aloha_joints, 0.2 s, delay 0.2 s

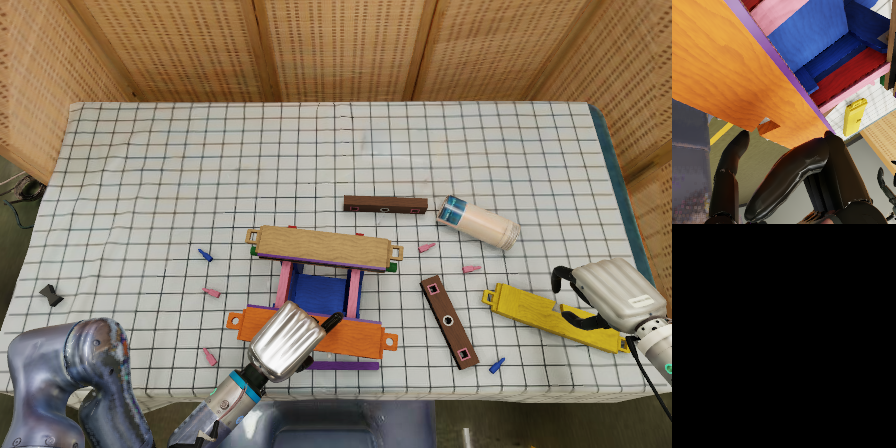R joints 20 -37 3 -102 -93 51 12, 330 -394 202, -9 49 -87, 98 20 1, 30, tips -22 99 110, -40 125 135, -40 85 90, -52 87 72, -66 87 59. L joints -73 -107 24 -116 54 110 44, 272 -1 158, -8 -60 -80, 74 -57 36, 78, tips 21 83 126, 38 147 139, 33 85 81, 45 87 64, 61 89 53. Camera 204 -32 850, 37 1 -93, 1 -100 -1
[-1.274, -1.873, 0.413, -2.017, 0.934, 1.922, 0.766, 0.75, 0.021, 0.083, 0.126, 0.038, 0.147, 0.139, 0.033, 0.085, 0.081, 0.045, 0.087, 0.064, 0.061, 0.089, 0.053, 0.344, -0.637, 0.048, -1.782, -1.621, 0.882, 0.202, 0.29, -0.022, 0.099, 0.110, -0.040, 0.125, 0.135, -0.040, 0.085, 0.090, -0.052, 0.087, 0.072, -0.066, 0.087, 0.059]

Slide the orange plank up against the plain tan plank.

[-1.237, -1.858, 0.388, -1.967, 0.949, 1.851, 0.750, 0.82, 0.021, 0.083, 0.126, 0.038, 0.147, 0.139, 0.033, 0.085, 0.081, 0.045, 0.087, 0.064, 0.061, 0.089, 0.053, 0.344, -0.637, 0.048, -1.782, -1.621, 0.882, 0.202, 0.33, -0.022, 0.099, 0.109, -0.040, 0.125, 0.135, -0.040, 0.085, 0.090, -0.052, 0.087, 0.072, -0.066, 0.087, 0.059]
